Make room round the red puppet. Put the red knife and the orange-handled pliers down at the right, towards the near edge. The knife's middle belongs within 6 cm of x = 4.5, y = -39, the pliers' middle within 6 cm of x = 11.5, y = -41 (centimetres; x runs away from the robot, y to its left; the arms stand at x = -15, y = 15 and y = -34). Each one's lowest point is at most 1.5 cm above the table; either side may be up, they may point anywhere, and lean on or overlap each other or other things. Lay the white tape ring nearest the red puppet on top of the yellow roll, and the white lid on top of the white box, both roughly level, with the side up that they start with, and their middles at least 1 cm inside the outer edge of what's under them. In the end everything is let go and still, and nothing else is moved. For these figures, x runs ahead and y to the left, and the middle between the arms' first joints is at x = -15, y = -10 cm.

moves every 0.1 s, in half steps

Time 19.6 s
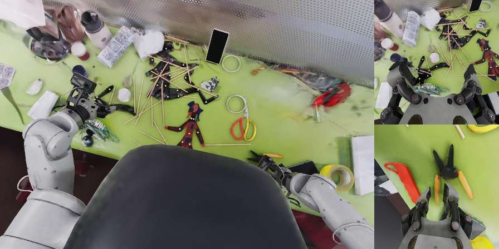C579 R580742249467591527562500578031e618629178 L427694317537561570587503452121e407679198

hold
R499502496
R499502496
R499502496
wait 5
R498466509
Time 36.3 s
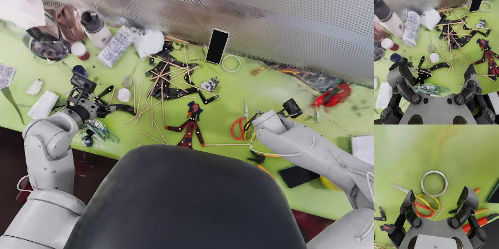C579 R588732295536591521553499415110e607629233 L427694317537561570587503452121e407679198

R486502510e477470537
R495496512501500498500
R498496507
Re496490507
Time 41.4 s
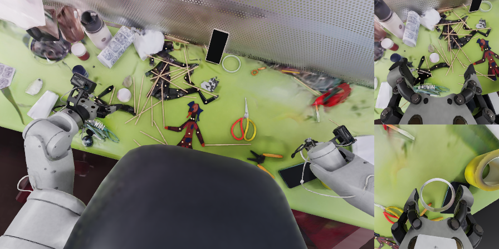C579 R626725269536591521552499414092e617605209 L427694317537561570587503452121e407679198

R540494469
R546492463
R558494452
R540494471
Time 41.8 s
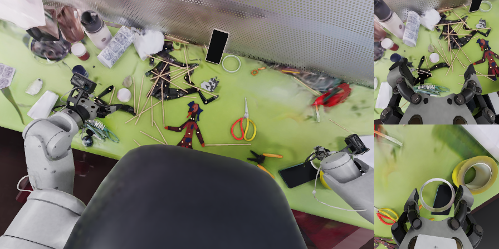C579 R636724260536591521551499414092e617603201 L427694317537561570587503452121e407679198

R542492471
R550492462
R562492451
R544492470
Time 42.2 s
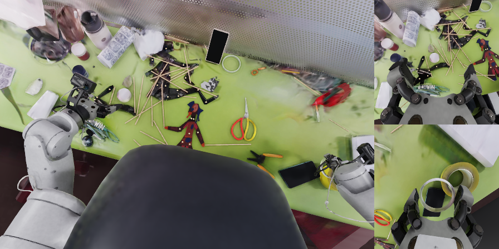C579 R644724253536591521551500414092e617600197 L427694317537561570587503452121e407679198

R542496472
R544502470
R548504463
R538502472
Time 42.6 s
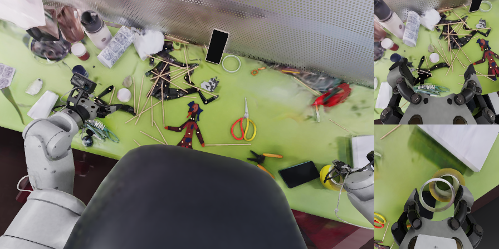C579 R652725247536591521551500414092e617599196 L427694317537561570587503452121e407679198

R528500480
R520506489
R513512495
R509518494
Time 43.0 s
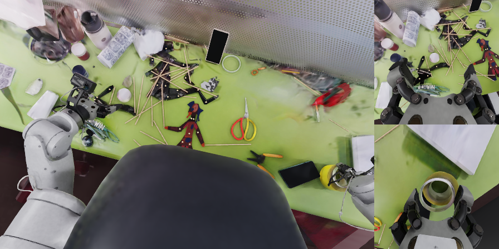C579 R655725244537591521551500414092e617599195 L427694317537561570587503452121e407679198

R507516494
R507514494
R505514495
R505514495
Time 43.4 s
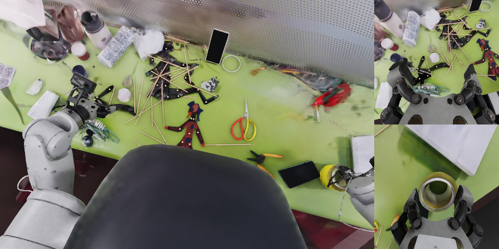C579 R656728243536591521551500414092e618602195 L427694317537561570587503452121e407679198

R505510497
R504506499
hold
hold
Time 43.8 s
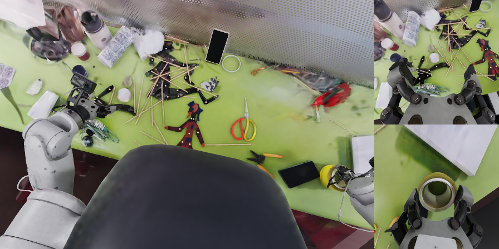C579 R657730243536591521551500414092e618603195 L427694317537561570587503452121e407679198

hold
hold
R500498500500500500515
R500498500500500500515
R500486500500500500512
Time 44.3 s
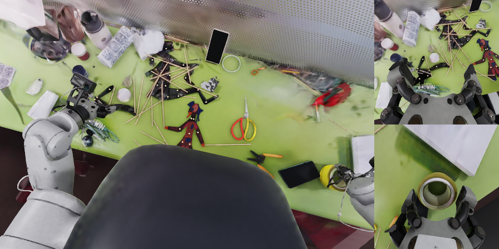C579 R657730243536591521551500414104e618602195 L427694317537561570587503452121e407679198

R501476502
R496462501
R493454498
R496468499
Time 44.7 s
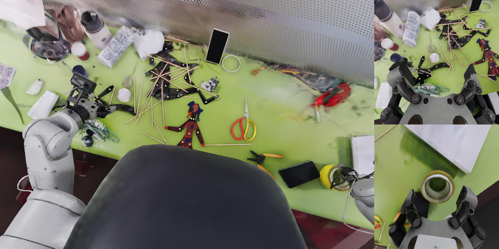C579 R656724242536591521551500414105e616597195 L427694317537561570587503452121e407679198

R502484501
hold
hold
hold
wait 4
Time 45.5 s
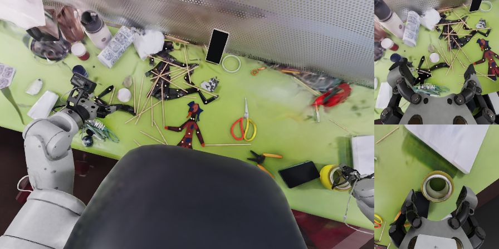C579 R656722242536591521551500414105e615595195 L427694317537561570587503452121e407679198

R498492499 L501528512491500504470
R495482497 L502556522482500509470
R498482499 L506548521484500508480
R498482499 L506548523484500508495
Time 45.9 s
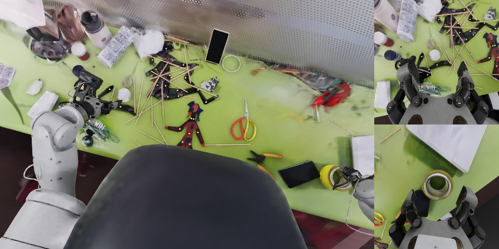C579 R655720242536591521551500414105e614592195 L427703320533570564588502452092e405681205

R495480497 L507560527480502509500
R496478499 L507560527480502509500
R496478499 L505558528482500509500e475500556
R495478497 L505558528480500511500e474496558
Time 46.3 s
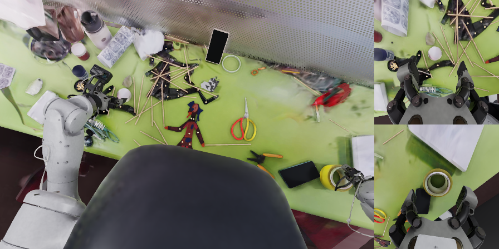C579 R654716241536591521551500414105e613589195 L428713324529579554588501452091e402682215

R495480497 L504556524482502511500
R498488499 L505532517489502505500
R500496500 L501528512491500504500
L502528514491500506500e479490532
